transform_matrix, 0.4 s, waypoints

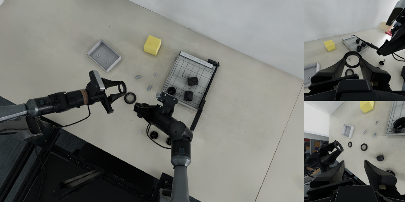R 251 -62 198, 17 70 -70, 14 -72 -68, 53. L 279 53 194, 65 -60 -47, -63 -77 12, 42. Camera 130 -156 1101, 17 8 -98, 43 -90 0
right matrix: 0.974 0.143 0.174 0.251 -0.019 -0.718 0.696 -0.062 0.224 -0.681 -0.697 0.198; gripper: 0.053
left matrix: 0.433 -0.625 0.649 0.279 -0.220 -0.772 -0.597 0.053 0.874 0.116 -0.472 0.194; gripper: 0.042

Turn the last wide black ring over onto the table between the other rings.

right matrix: 0.859 0.393 0.329 0.322 0.232 -0.871 0.434 -0.114 0.457 -0.296 -0.838 0.143
left matrix: 0.691 -0.520 0.502 0.315 -0.426 -0.854 -0.299 0.081 0.584 -0.007 -0.812 0.121; gripper: 0.029
